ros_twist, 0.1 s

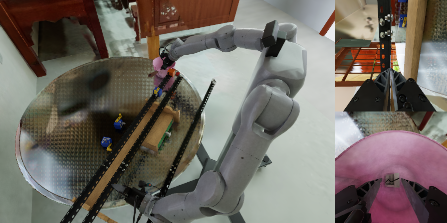R 625 -352 38, 50 0 -87, 0 -100 -1, 46. L 448 509 86, 100 0 1, 1 -1 -100, 2. Camera 120 640 940, 26 -56 -78, -91 -42 0

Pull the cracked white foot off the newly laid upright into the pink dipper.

right_twist: {linear: {x: 0.000, y: 0.000, z: 0.000}, angular: {x: 0.00, y: 0.00, z: 0.00}}
right_gripper: {position: 0.046}
left_twist: {linear: {x: -0.002, y: 0.005, z: 0.002}, angular: {x: 0.00, y: 0.00, z: 0.00}}
left_gripper: {position: 0.015}
